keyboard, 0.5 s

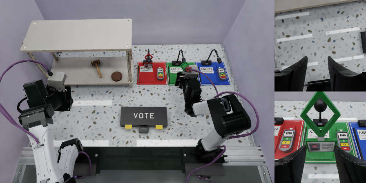R 237 847 585, 0 12 99, 100 -1 0, 54. L -326 720 369, 9 67 74, 99 0 -13, 43. Camera 964, -2 87 50, 100 2 0

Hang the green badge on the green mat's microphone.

R> d1 r1 w3 x40
